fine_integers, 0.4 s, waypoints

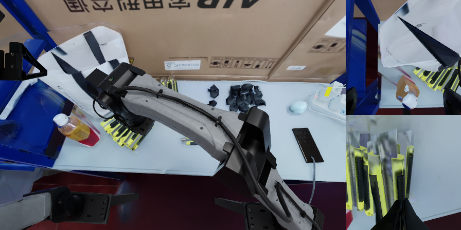R 243 130 86, 4 9 -100, -47 -88 -10, 4. L 280 353 308, 45 -2 -89, 0 -100 2, 98. Camera 65 0 556, 44 4 -90, 5 -100 -2
24330,13034,8557,-29565,7369,-322,414,27951,35334,30779,30387,59,7271,9813

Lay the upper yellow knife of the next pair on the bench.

21738,4892,8557,-31139,-3503,275,0,27942,35331,30782,30386,59,7269,9820
